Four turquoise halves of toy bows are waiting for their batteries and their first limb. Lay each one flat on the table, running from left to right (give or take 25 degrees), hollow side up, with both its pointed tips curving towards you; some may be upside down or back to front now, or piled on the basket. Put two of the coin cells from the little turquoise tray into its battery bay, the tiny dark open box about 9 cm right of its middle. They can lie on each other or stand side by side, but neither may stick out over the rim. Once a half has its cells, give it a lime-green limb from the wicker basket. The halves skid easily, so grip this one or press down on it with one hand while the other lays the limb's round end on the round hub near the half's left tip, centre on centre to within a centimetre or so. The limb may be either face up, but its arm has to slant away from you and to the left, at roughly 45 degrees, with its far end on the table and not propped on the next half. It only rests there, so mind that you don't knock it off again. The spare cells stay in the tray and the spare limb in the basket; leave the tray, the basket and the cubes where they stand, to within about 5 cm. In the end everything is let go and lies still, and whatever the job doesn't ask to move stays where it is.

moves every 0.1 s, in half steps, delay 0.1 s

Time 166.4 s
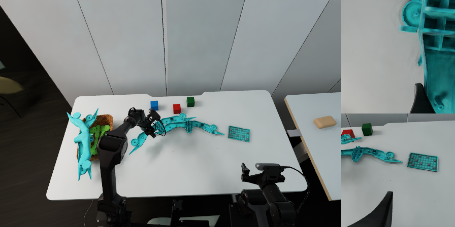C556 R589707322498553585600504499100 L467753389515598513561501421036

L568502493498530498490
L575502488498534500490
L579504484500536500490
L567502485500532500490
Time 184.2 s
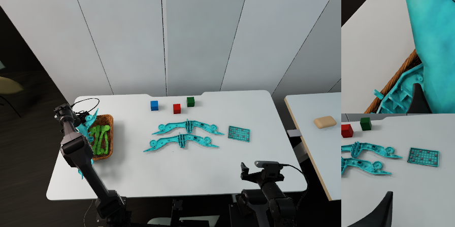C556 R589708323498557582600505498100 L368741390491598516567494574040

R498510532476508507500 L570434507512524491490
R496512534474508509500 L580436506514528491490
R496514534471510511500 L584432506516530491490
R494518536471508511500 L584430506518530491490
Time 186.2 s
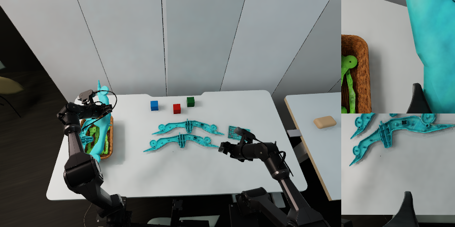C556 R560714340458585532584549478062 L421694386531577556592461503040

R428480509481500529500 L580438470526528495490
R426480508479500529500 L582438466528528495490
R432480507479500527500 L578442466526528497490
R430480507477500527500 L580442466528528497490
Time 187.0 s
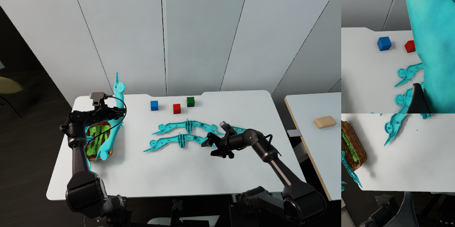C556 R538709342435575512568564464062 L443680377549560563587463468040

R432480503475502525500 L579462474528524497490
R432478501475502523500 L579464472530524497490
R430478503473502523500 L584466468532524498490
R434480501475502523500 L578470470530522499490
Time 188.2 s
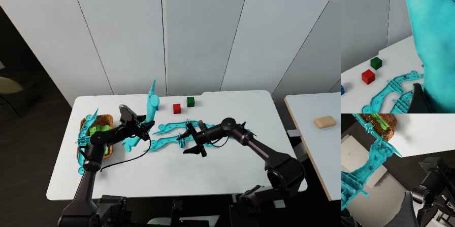C556 R508702343414549489543561433062 L478674359572533561567486428040

R438484501469504519500 L558488429530518495490
R440486501471502517500 L547492432528516495490
R446486501473502515500 L535494440524514495490
R454488502475502513500 L527494447522510495490
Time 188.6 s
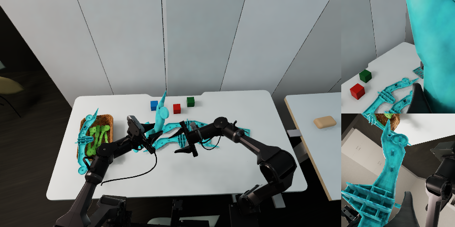C556 R499701344410540484537553424062 L486675349578524558560496420040

R462490500479502511500 L520492455518508497490
R468490498484502509500 L518492463514508497490
R476492497488500505500 L511490475510506496490
R478492499488500505500 L509490478508506496490
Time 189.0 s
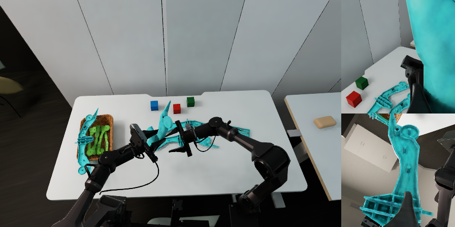C556 R493700344408534482533547418062 L489677343580519556557503418040

R478492499488500505500 L509488478508504494490
R476492497488500507500 L511488477508506494490
R476492497488500507500 L509490476508504496490
R476492497488500507500 L509490476508504496490
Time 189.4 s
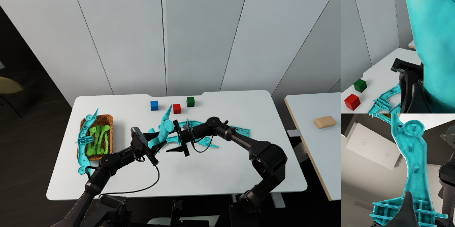C556 R491700344407531481532543416062 L490677340581518556556505417040

R478492497490500508500 L509490478508504496490
R484492497492500506500 L507488484506504496490
R490494498494500504500 L505486488504504496490
R494494498 L502484490504504494490
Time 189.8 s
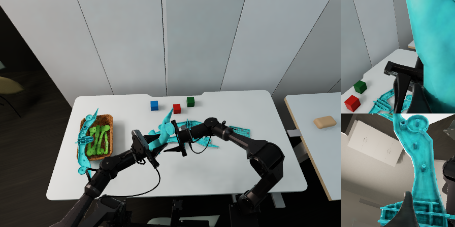C556 R488700344406528480530540414062 L491678339581517556555508417040

R494496498 L502484492502504494490
R494496498 L502484490502504496490
R494496498 L504484490502504496490
R496496498 L504486490502504496490
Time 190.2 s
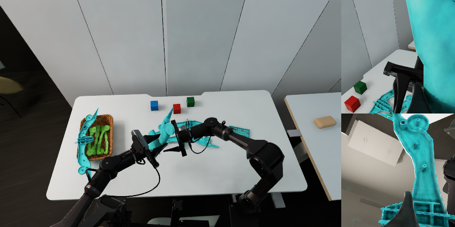C556 R488699344406528480530540413062 L491678338582516556555508417040

R498496498 L502488494
L502490496
L502492498
L500496500
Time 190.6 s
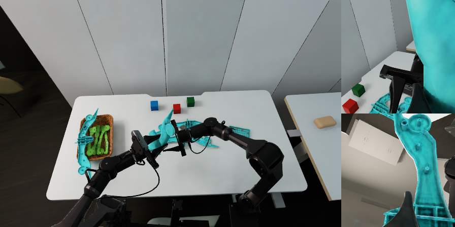C556 R487699345406527480530539413062 L491677337583515554554508416040

hold
hold
hold
hold
hold
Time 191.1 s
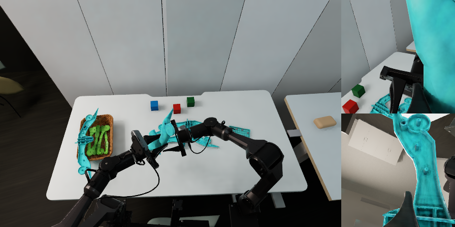C556 R487699344406527480530539413062 L492676337583515554554508416040

hold
R494502498502500500500
R488504497504500498500
R484506497
R484508501506502496500
R484508505506502496500
R484508505506502496500
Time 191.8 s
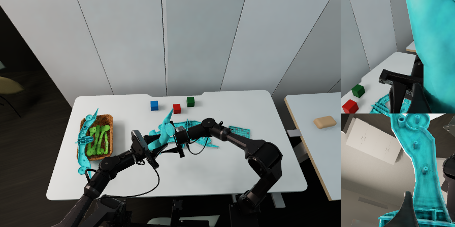C556 R485699343406527478531540414062 L492676337583515554554508416040

R484510505506502496500
R484512503506502496500
R484512503506502496500
R484512503506504496500
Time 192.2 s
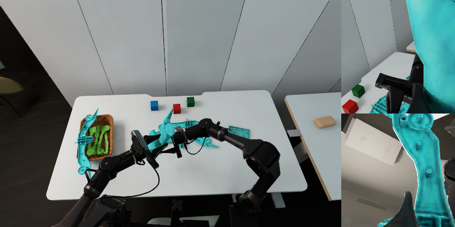C556 R482700342407528478532541415062 L492676337583515554554508416040

R484512505506504496500
R484510505506504496500
R484508505
R486508505
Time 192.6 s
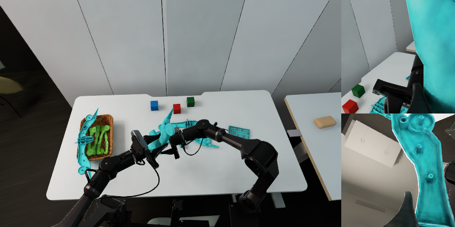C556 R480701342407530479532542415062 L492676337583515554554508416040

R486508505
R484508505
R486508505
R486508505
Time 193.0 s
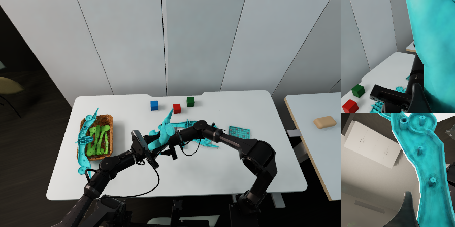C556 R477702341407530479533542415062 L492676337583515554554508416040

R484506505
R486506505
R492504508
R496504508
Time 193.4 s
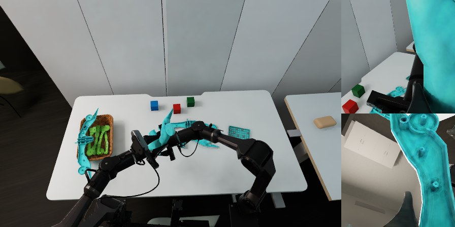C556 R475703341407530479533541415062 L492676337583515554554508416040

R498502508
R500502508
R500502508
R500502508
R500502508
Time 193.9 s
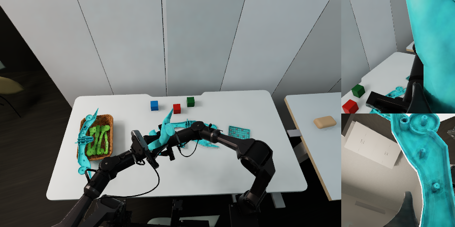C556 R475703341407531480532542415062 L492676337583515554554508416040

R500500504
hold
hold
R500500500500500502460
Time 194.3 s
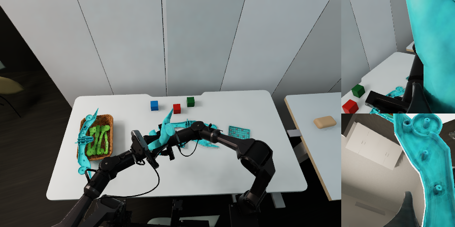C556 R475703342407531481532543415062 L492676337583515554554508416040

R500500500500500502460
R500500500500498500460
R502502498498498500464
R502502498498498500464
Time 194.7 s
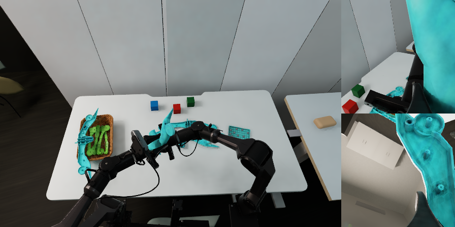C556 R474703342407530481531544416037 L492676337583515554554508416040

R502502498498498500464
hold
hold
hold
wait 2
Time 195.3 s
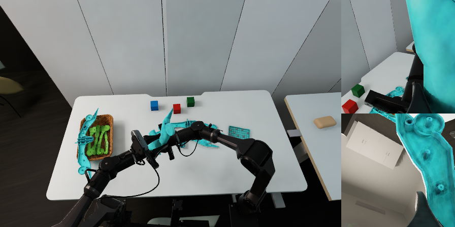C556 R474703342407530481531543415037 L491676337583515554554508416040

L500500500502500500524
L500500500502500500524
L500500500502500500521
hold
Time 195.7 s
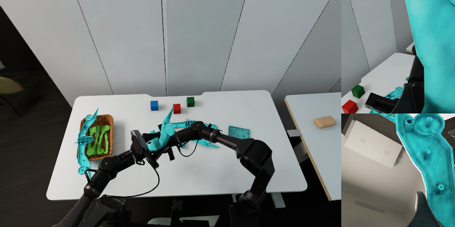C556 R474703341407530479533542415037 L491676337583514554554507416060

R500498504
R500498504
R500498504
R500498504 L486502491498498504500
R500498504 L473500483498496506500
